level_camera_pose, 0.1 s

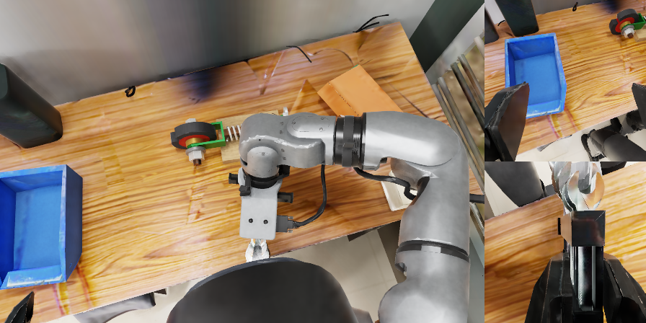R 26 632 121, 0 94 -35, -100 2 7, 20. L -277 462 -6, 10 58 81, 100 -6 -8, 80. Camera 698, 0 95 31, 100 0 0
R506658280500594465400502507020 L431615248510558581600494492080

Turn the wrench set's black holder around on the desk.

R504657280503593465400500492000
